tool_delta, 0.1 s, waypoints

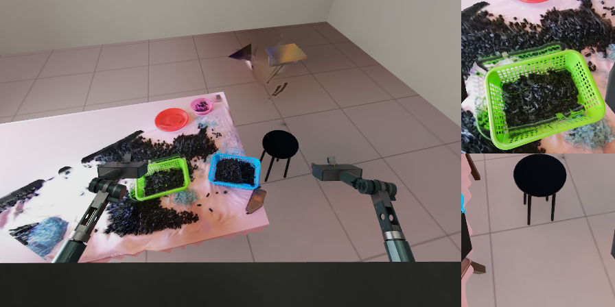R 415 751 486, 0 69 72, 100 -2 2, 80. L -416 739 492, -2 67 74, 100 2 1, 80. Base. Camera 1114, 0 81 59, 100 0 0

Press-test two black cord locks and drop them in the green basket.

R486500514500500500500 L485500513500500500500
